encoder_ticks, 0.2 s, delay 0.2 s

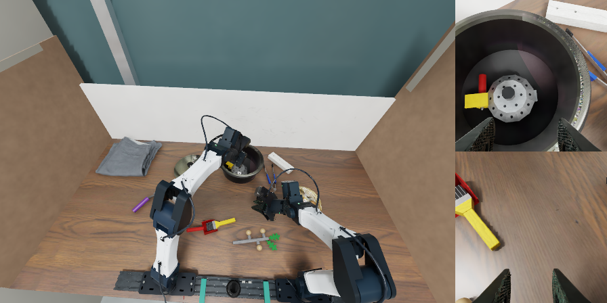R joints 11 82 38 -11 -43 -42, 290 -77 120, 29 75 -60, 93 -37 -1, 28. L joints -26 114 103 -37 8 7, 479 -3 223, 55 -41 -73, -58 -81 1, 42. Camera -84 45 882, 67 1 -74, 5 -100 2
2178,2980,2486,1926,1563,1565,28,1747,3342,3219,1632,2135,2128,42

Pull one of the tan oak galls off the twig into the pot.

2178,2980,2486,1926,1563,1565,28,1746,3198,3033,1671,2222,2215,42
